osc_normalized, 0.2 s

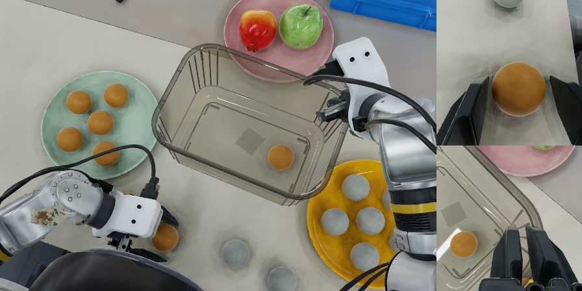R 397 -102 119, 44 40 -80, 67 -74 0, 7. L 151 65 19, 2 -76 -65, -100 -6 3, 51. Camera 68 -43 695, 35 12 -93, 33 -94 0

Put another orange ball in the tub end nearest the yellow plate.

[0.000, 0.000, 0.000, 0.000, 0.000, 0.000, 1.00, 0.000, 0.000, 0.000, 0.005, 0.000, 0.015, 0.42]
